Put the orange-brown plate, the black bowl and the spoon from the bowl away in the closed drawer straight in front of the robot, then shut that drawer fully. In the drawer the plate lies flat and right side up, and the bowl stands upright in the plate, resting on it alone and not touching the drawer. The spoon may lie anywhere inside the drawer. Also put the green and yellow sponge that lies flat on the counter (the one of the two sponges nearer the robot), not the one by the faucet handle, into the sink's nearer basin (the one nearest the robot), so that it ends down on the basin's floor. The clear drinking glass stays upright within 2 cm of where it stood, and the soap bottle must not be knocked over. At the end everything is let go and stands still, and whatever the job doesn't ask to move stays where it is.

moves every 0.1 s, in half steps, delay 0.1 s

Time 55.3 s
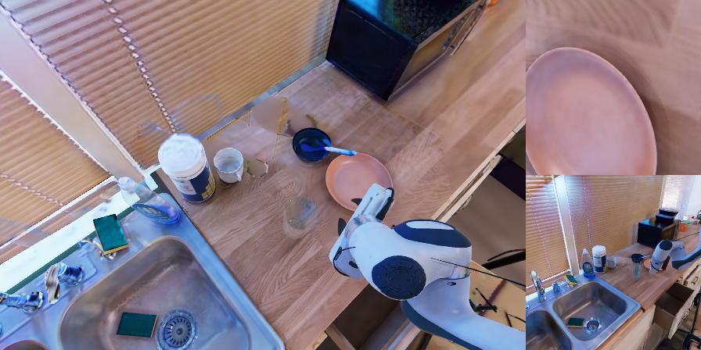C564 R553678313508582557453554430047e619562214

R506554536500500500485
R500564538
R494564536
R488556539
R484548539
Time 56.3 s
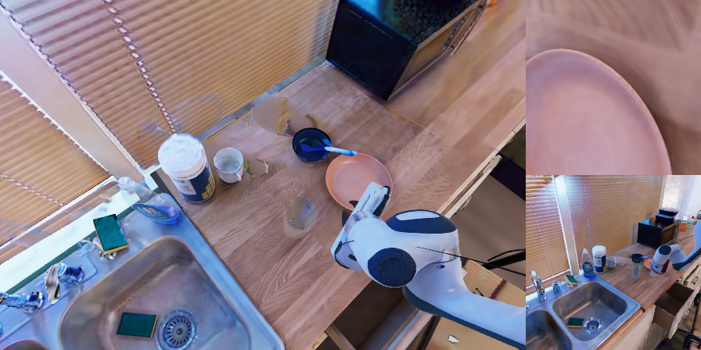C564 R557688319509581558455555430026e614564222

R484534531
R484530527
R483526525
R483522523
R483520521
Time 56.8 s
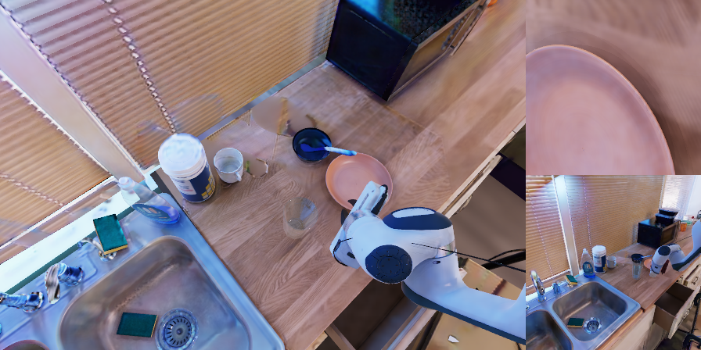C564 R557690320509581558455555430026e612564224

R485520521
R487520517
R491516513
R492510506
R496502500
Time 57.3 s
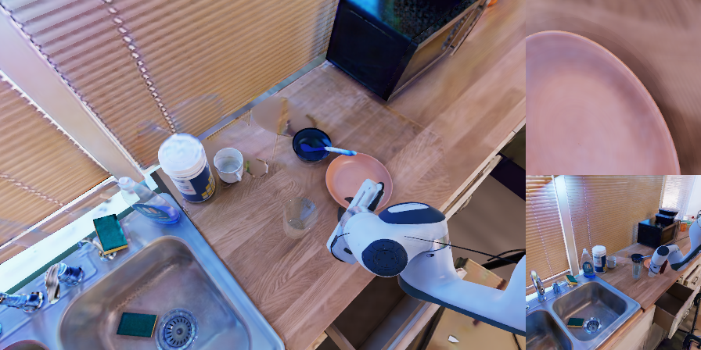C564 R555692323508582557453554430026e610565227

R500498496
R502498492
R502498492
R504498492
R504498492
R504498492
R504498492
R504498492
R504498492
R504498494
R504498494
R506498494
R506498496
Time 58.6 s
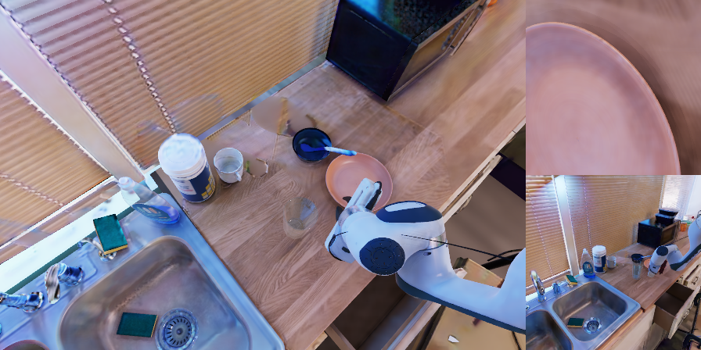C564 R554693323507582557454554430025e609566228

R504498498500500500495
R504498500500500500495
R502498502500500500493
R500496504500500500493
R498494506502500502493
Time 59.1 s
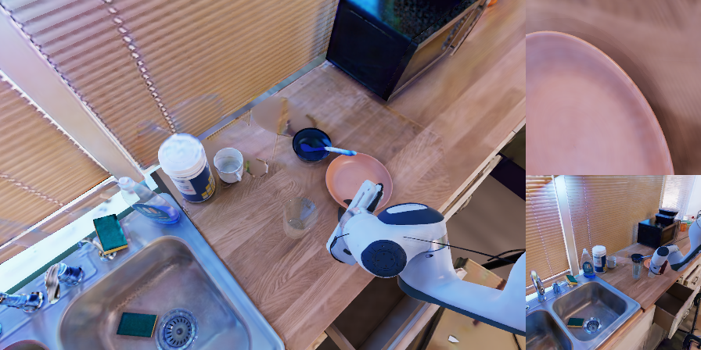C564 R555693322508582557453554429017e610565227

R496494506502500502494
R496494504502500502495
R496496504500500500495
R496498504500500500495
R496498504
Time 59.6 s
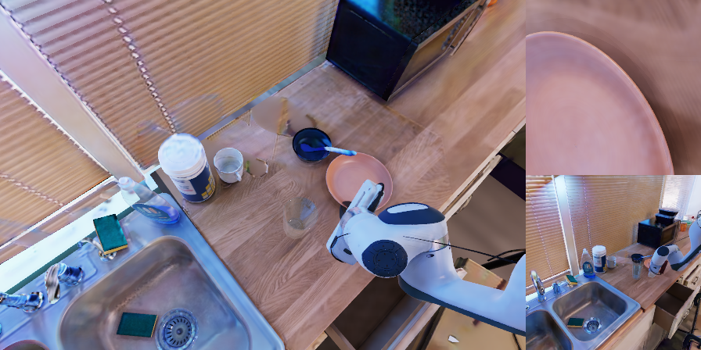C564 R555693322507582557453554430004e610565227

R496500504
R496500504
R507484480502500498506
R515470455504500496500
R521464443506500494500
R534458422504504492500
R543454409499506490500
R546456401495508488500
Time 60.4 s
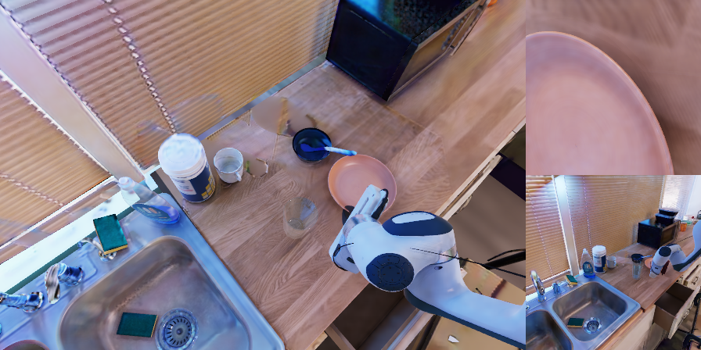C564 R556688317508580559454556431004e614563221

R550458397491508486500
R552462395489508485500
R552466395487508483500
R550472393485508481500
R548478393481508477500
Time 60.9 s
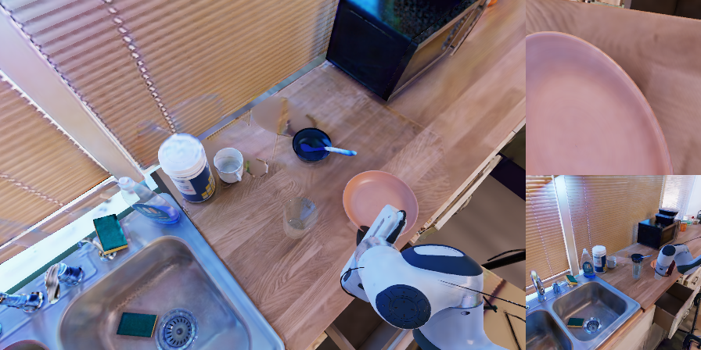C564 R563682300518582554453556431004e625562207

R546484395479508477500
R544488395475508475500
R544494395472508474500
R537496408475506475500
R535498406473506476500
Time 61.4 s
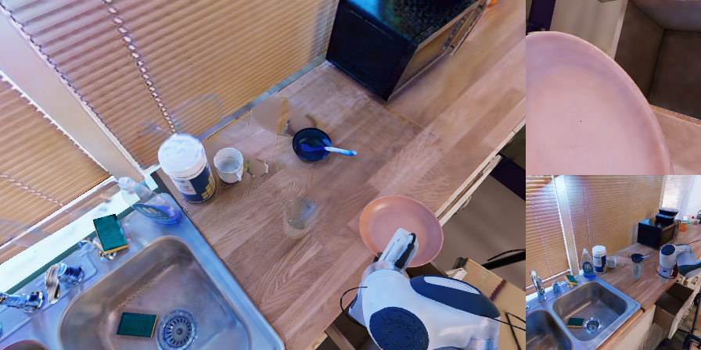C564 R570679283533584542456553428004e633562199

R534500404470508474500
R529498416473508478500
R525496416473508478500
R523492421471508478500
R520492423471508478500
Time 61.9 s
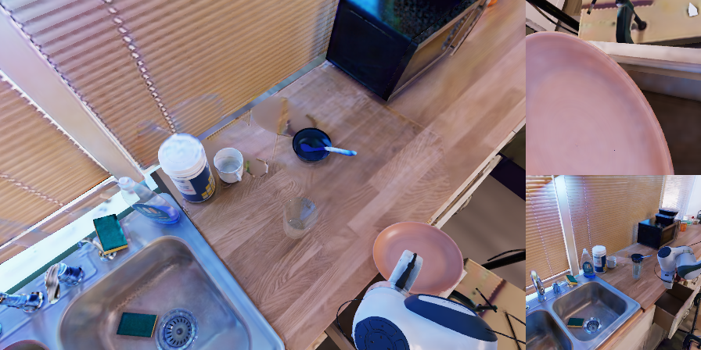C564 R577680267547584528458549424004e635563199

R511492443477504483500
R505496450479504485500
R505498454481504487500
R503498454481504487500
R501498456481504487500
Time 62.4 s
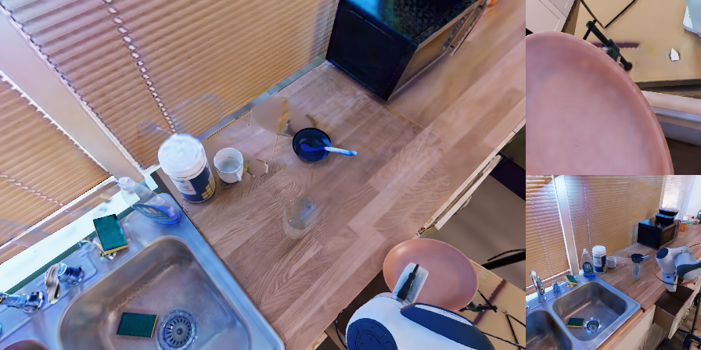C564 R581680258555582518459545421004e635563199

R500498460481502487500
R498500464483502487500
R496500466483502489500
R496500466483504489500
R496500468483504489500
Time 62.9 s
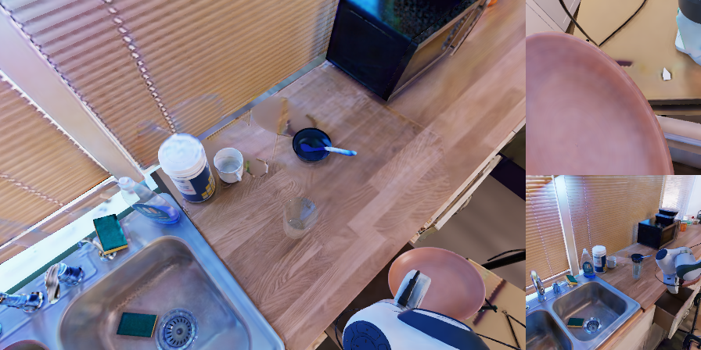C564 R582679254558580514459544420004e635563199

R492500472485502491500
R491500479485500491500
R489500481488500493500
R491498482488500493500
R491498482488500495500
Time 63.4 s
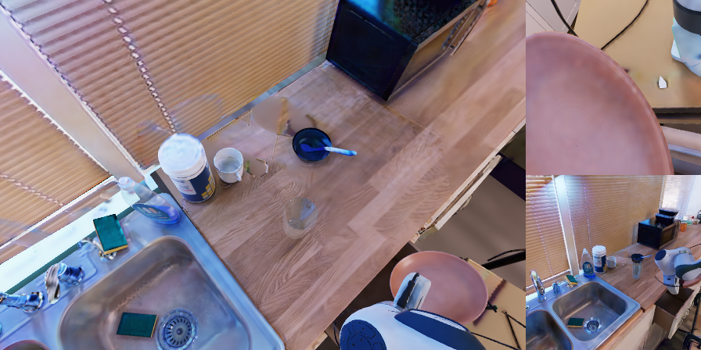C564 R583680252560579512459543419004e634562200

R491498482490500495500
R489500489492500494500
R492500494494500496500
R496502498
hold
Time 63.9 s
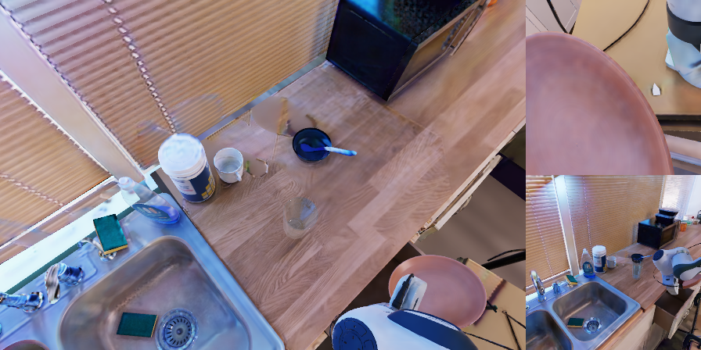C564 R581679250562578508461540417004e631562201

hold
R504498502
R504498502
R504498502
R504498502
R504498502
R504498500
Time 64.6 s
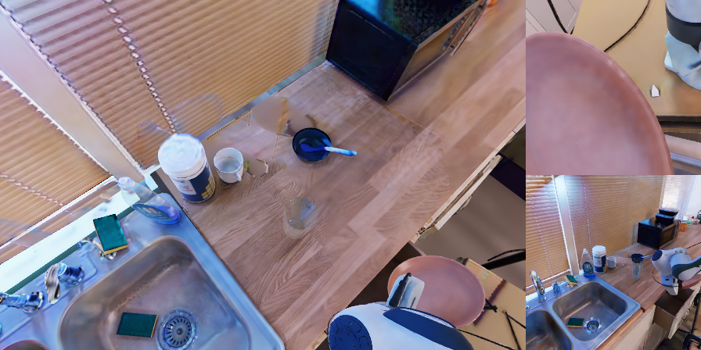C564 R581680250563578507461540417004e630562202

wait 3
R504528498500500498500
R504558496496498494500
R504580494496498492500
R498602498498498492500
R492614504500498492500
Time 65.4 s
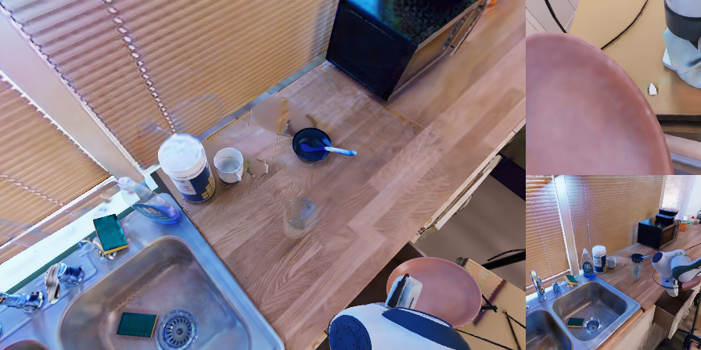C564 R582684249563578507462538416004e627562203

R490606509504498492500
R481602523514498497500
R474600538522496503500
R476578535522496503500
R476568535524498507500
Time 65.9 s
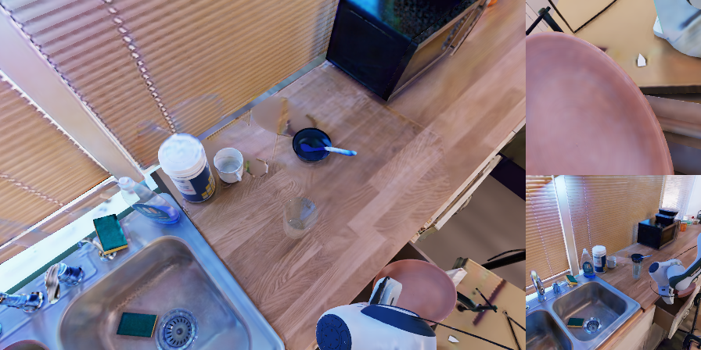C564 R579700251561579509462539416004e615562211

R470560540529498512500
R468554542531498518500
R472552538531500522500
R484550531527500524500
R491548525526502527500
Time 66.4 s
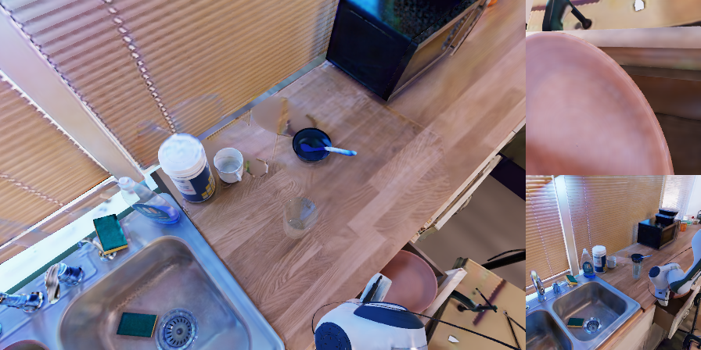C564 R572708259552583521457547423004e609563215

R497542520522502529500
R501538516520502529500
R505532514520502531500
R507526510518502533500
R508522506516504533500
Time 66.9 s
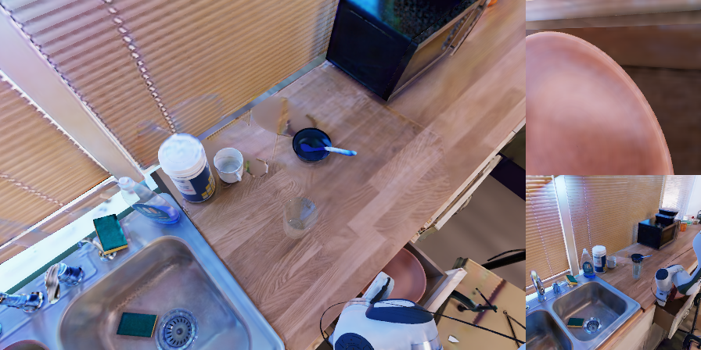C564 R570714264537587532447549431004e610563216

R510518503514504535500
R512520503512504535500
R512526501510502535500
R512540497506504536500
R512556495502504536500
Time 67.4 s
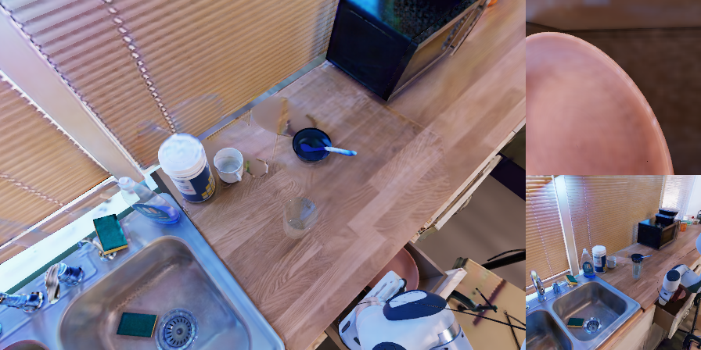C564 R570717269519589541436543437004e611563218

R509582489492504531500
R509606485481504525500
R499618484473502522500
R491620482469502520500
R491602479473502514500
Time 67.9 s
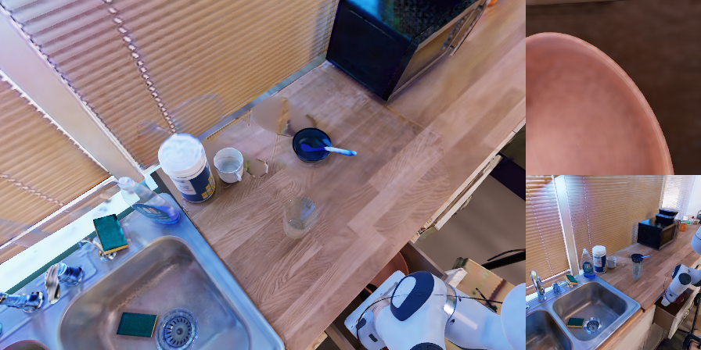C564 R572726271501591542428529438004e606566228

R490592473473500512500
R488578465475498511500
R490568461475500513500
R496554462479500509506
R500554460478502507500
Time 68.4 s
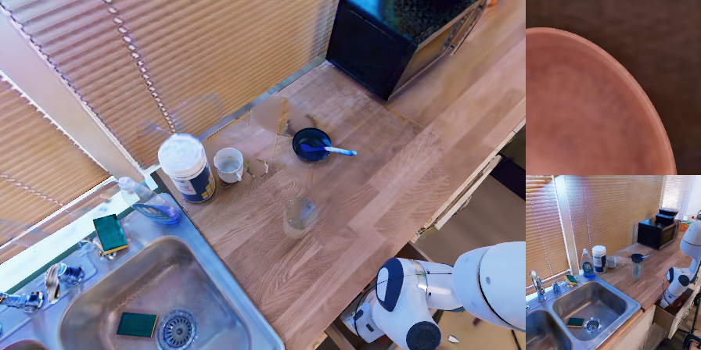C564 R569736272493593535426518435006e598574241

R504554458478502505506
R503556456476502505500
R503560456476502505500
R505560454476502505506
R507562451474502506500
